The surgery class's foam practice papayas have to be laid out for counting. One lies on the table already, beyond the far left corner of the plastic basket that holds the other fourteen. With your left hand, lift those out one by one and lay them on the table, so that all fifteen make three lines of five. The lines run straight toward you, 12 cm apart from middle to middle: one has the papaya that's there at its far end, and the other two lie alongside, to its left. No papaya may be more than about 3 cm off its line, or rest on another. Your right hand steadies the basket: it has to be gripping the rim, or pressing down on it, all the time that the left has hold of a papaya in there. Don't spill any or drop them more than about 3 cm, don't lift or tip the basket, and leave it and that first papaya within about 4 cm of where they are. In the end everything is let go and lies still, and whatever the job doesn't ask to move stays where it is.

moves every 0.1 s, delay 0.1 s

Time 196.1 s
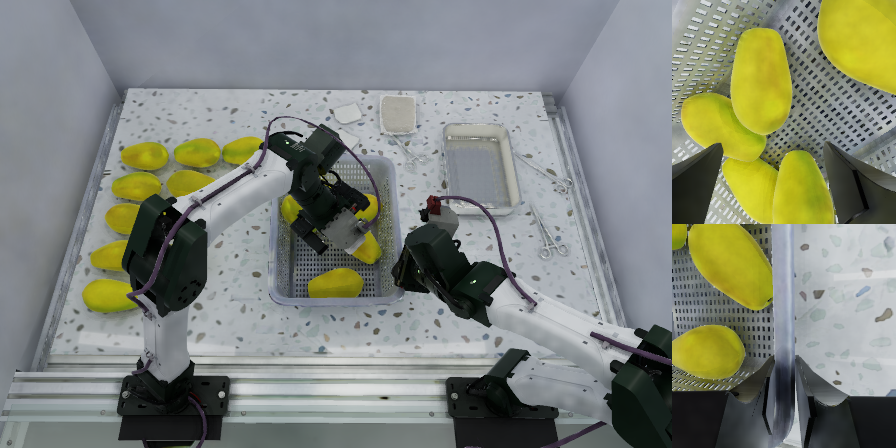C561 R528719347475571566594533501014 L499715367548587486430528434080

L513498501502503496500
L512498501502503497500
L512499501502503497500
L511499501501503497500
L510499501501502497500
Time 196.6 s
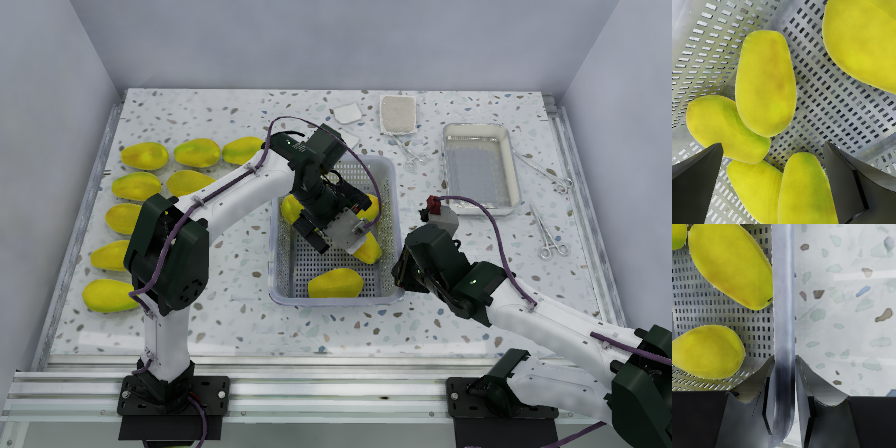C561 R528719347475571566594533501014 L500715367549586486430529435080

L507499502
L503500501
L501499501
hold
hold
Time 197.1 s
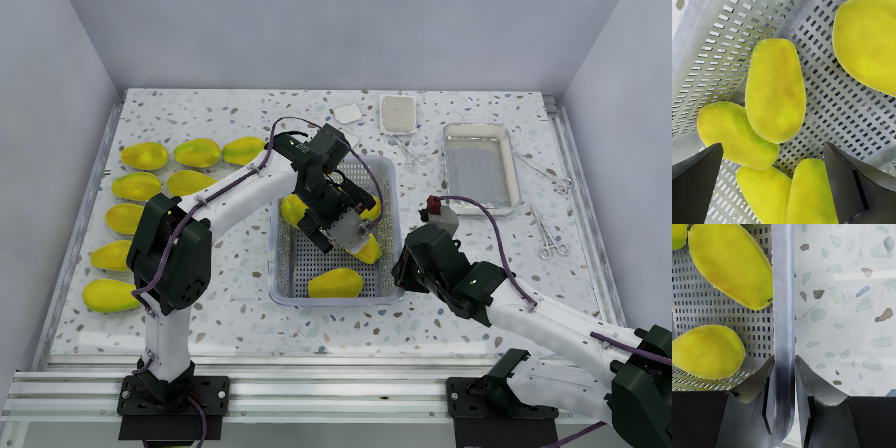C561 R528719347475571566594533501014 L502715367551585486430531436080

hold
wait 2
L505515499501500500500
L511526499501501498500
L513534499
L512538498
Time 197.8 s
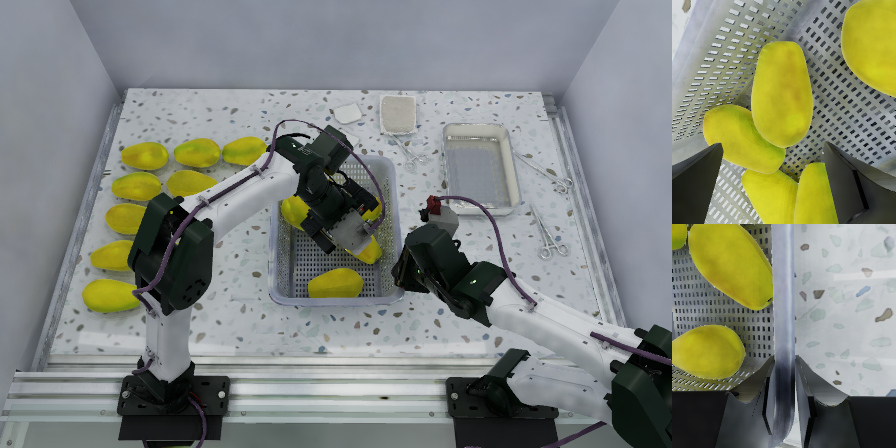C561 R528719347475571566594533501014 L504717368552584487429534438080

L510533500
L509525501
L507521501
L504517499500497500500
L501517498
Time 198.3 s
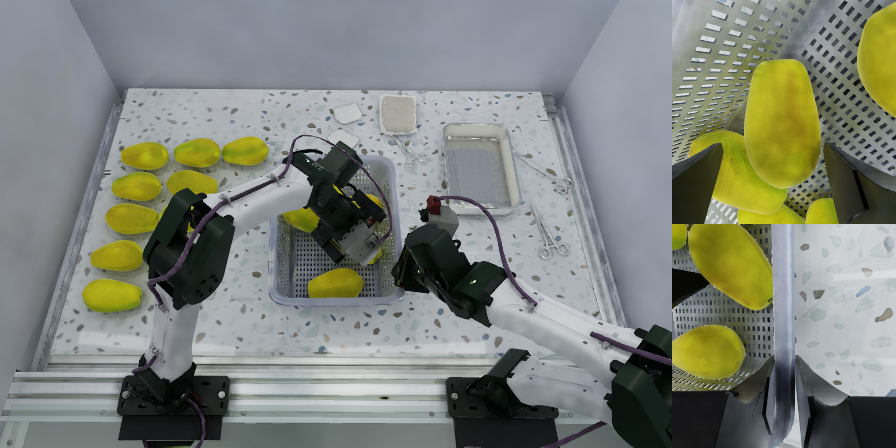C561 R528719347475571566594533501014 L509727368553584487429536440080

L500516497499497501500
L500516498499498501500
L499517498498498502500
L499518498498497502500
L498516497498497502500
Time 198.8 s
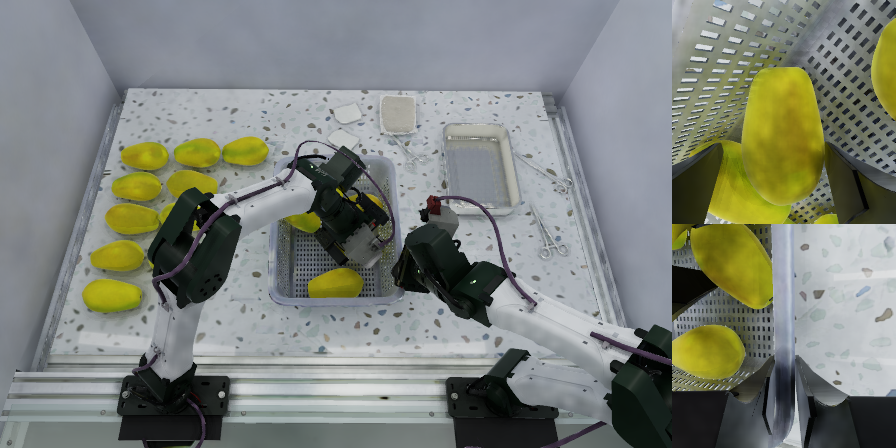C561 R528719347475571566594533501014 L511730369554583487429536440080

L497512497498497502500
L496509496498498502500
L495509496498498502500
L494509496498498502500
L494509496498498502500
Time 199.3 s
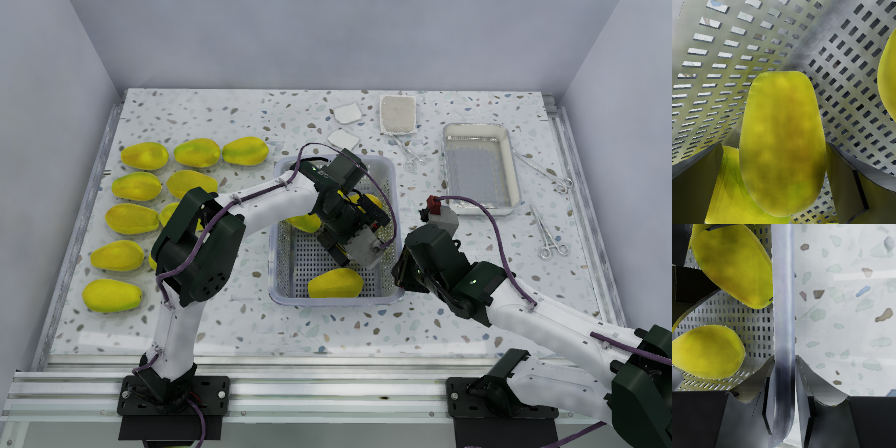C561 R528719347475571566594533501014 L512732369554583487429537440080

L495507496498498502500
L496504498
L498501500
hold
hold
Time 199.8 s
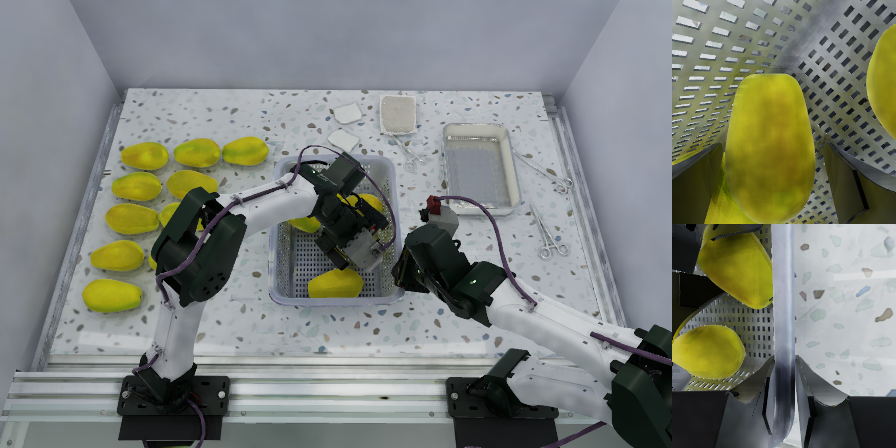C561 R528719347475571566594533501014 L511733367553584486430534438080

hold
hold
L499500501501500501460
L499500501501500501460
L499500501501500501466
